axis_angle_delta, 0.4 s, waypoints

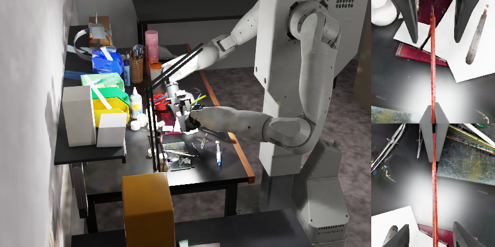R 488 -53 90, -13 60 -79, 98 21 0, 37. L 474 25 85, 16 -71 -68, -98 -21 0, 2. Camera 785 1741 1131, -15 -85 -51, -98 18 0

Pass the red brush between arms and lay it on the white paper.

right position: -0.1 0.1 -0.2; rotation: 0.73 0.00 0.69 0.1; gripper: 3.7
left gripper: 0.0
